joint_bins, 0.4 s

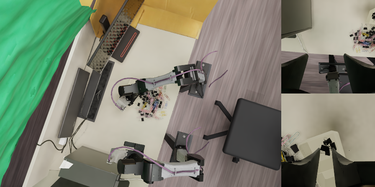R joints 27 115 77 -23 -14 -34, 392 -2 34, 29 44 -85, 89 -44 8, 29. L joints 11 87 110 -86 4 9, 282 279 310, 46 1 -89, 2 -100 0, 87. Camera 308 46 1461, 1 -6 -100, -96 -27 0

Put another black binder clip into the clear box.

131 97 113 130 134 141 84 128 128 128 128 128 128 255
